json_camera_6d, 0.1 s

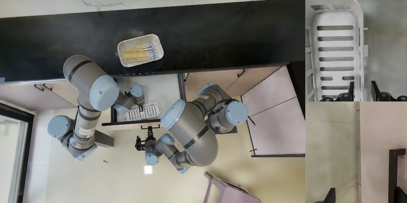R -16 223 1266, -3 -31 95, -6 -95 -31, 87. L -87 30 1294, 1 30 95, -18 -94 30, 29. Camera 1095, -1 -30 -95
{"right": {"position": [-0.016, 0.223, 1.266], "rotation": [-0.998, 0.067, -0.014, -0.059, -0.948, -0.312], "gripper": 0.087}, "left": {"position": [-0.087, 0.030, 1.294], "rotation": [-0.983, 0.175, -0.049, -0.182, -0.936, 0.300], "gripper": 0.029}}

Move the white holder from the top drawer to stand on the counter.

{"right": {"position": [-0.016, 0.223, 1.266], "rotation": [-0.998, 0.067, -0.015, -0.059, -0.948, -0.312], "gripper": 0.088}, "left": {"position": [-0.087, 0.030, 1.294], "rotation": [-0.983, 0.175, -0.048, -0.181, -0.937, 0.300], "gripper": 0.000}}
